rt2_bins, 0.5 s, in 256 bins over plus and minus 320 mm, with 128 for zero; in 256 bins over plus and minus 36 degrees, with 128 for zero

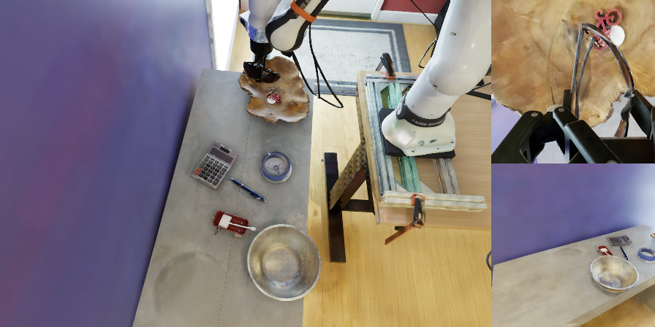R 471 -186 110, -1 0 -100, 13 99 0, 60. Camera 470 595 937, 3 -46 -89, -100 -7 0

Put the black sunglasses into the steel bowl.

0 128 129 128 128 128 128 199
